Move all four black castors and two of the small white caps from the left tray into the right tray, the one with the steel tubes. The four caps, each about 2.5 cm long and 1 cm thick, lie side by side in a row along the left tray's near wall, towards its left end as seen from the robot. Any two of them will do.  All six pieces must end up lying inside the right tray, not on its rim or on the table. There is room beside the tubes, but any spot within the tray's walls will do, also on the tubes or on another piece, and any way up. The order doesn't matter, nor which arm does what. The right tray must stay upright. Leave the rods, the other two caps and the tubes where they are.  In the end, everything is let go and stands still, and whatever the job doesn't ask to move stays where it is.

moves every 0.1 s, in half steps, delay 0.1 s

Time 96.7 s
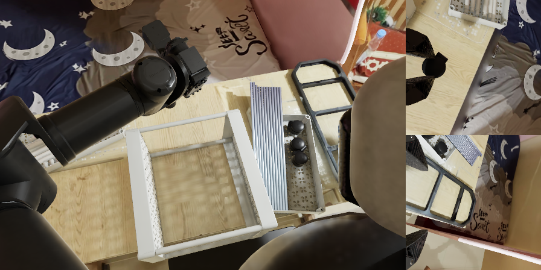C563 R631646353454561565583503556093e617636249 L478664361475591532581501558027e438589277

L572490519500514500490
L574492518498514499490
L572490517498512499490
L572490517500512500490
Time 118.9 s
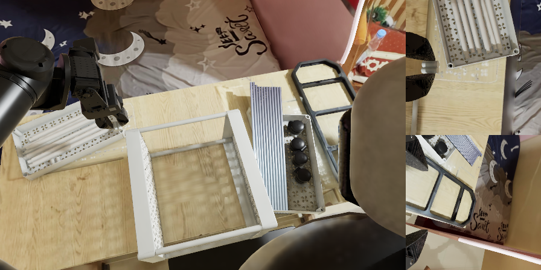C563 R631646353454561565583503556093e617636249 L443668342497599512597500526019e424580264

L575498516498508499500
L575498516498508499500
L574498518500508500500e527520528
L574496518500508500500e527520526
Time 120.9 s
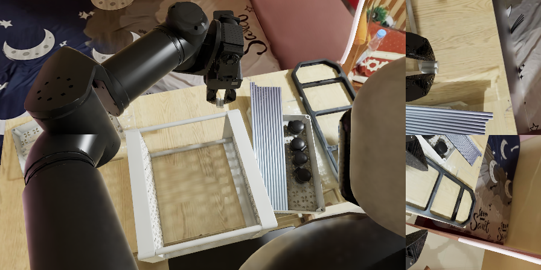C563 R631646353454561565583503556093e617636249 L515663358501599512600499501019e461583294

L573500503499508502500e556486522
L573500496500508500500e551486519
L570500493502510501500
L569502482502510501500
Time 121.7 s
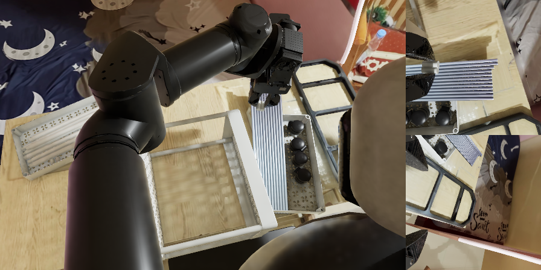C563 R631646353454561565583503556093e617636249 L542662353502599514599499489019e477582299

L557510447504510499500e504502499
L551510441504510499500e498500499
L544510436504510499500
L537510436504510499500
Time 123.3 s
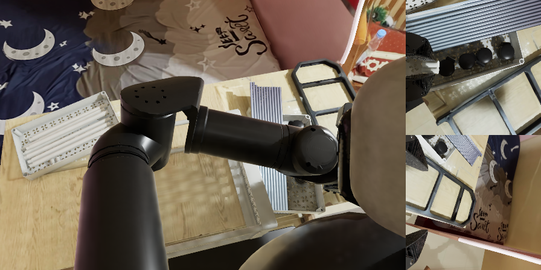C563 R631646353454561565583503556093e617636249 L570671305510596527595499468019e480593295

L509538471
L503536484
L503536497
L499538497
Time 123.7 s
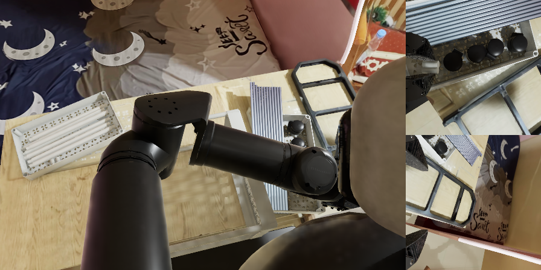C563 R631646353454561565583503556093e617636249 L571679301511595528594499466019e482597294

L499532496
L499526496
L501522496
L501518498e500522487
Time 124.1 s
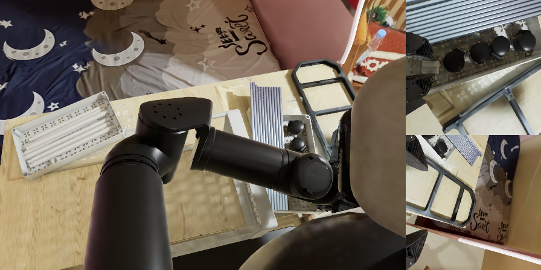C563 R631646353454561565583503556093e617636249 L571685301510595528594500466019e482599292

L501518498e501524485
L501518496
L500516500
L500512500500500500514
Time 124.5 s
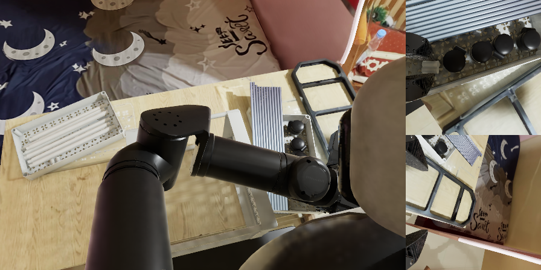C563 R631646353454561565583503556093e617636249 L571687301510595528594500467019e482602291

L499508497500500500513
L501504496500500500511
L501504496
L501502498
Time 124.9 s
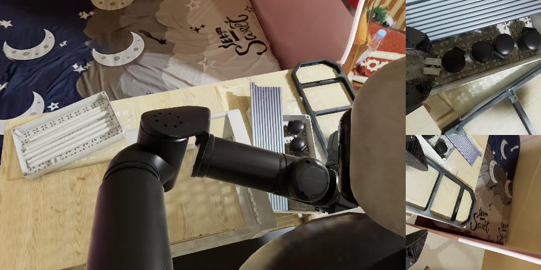C563 R631646353454561565583503556093e617636249 L571688301510595528594500467031e482603291

L501502498
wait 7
L500482500
L500464500
L502438501
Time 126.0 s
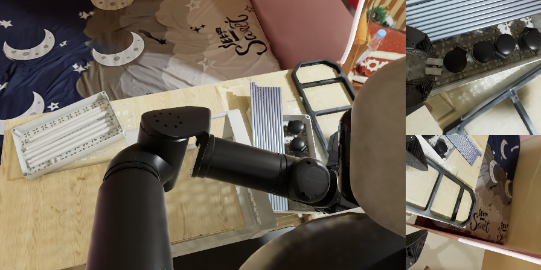C563 R631646353454561565583503556093e617636249 L571687300510596528594500467032e482602291

L501424504
L503412505
L503406505
L503440505
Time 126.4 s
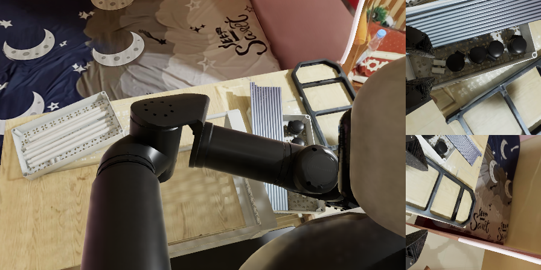C563 R631646353454561565583503556093e617636249 L571673300509596527594500467032e481598293

L504476506
hold
hold
hold
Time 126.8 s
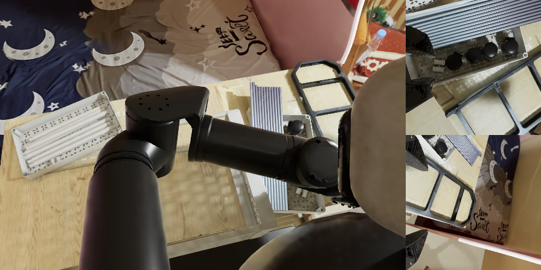C563 R631646353454561565583503556093e617636249 L571668301510595528594500466032e481596294

hold
hold
hold
hold
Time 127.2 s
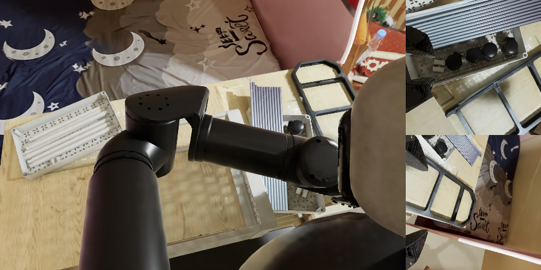C563 R631646353454561565583503556093e617636249 L571667301510595528594500467032e481595294

hold
hold
hold
hold
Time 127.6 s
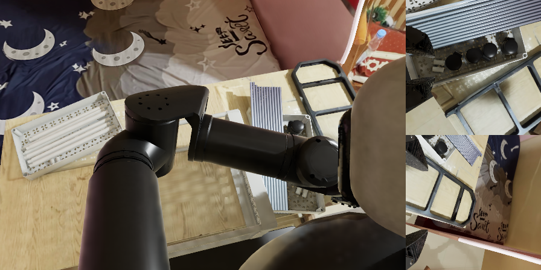C563 R631646353454561565583503556093e617636249 L571667301510595528594500467032e481595294

hold
hold
hold
hold
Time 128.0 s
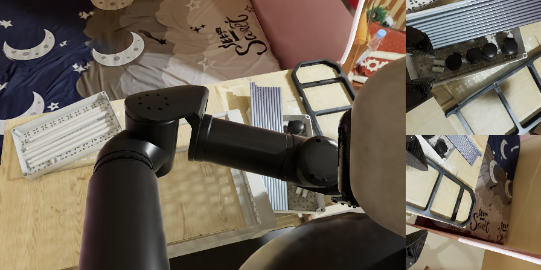C563 R631646353454561565583503556093e617636249 L571667301510595528594500467032e480595294

done
